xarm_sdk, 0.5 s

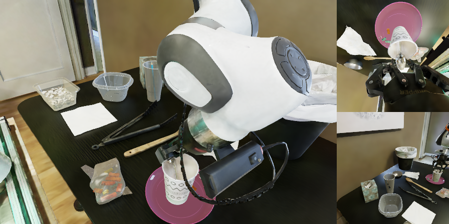R 377 -234 137, 5 54 -84, -100 9 0, 54. Camera 119 -489 498, 56 61 -56, 76 -65 5
arm.set_servo_cartesian([377.0, -233.6, 136.8, 179.8, 33.1, -95.3])
arm.set_gripper_position(525)

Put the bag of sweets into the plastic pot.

arm.set_servo_cartesian([376.6, -232.5, 138.4, 179.6, 33.3, -95.4])
arm.set_gripper_position(523)
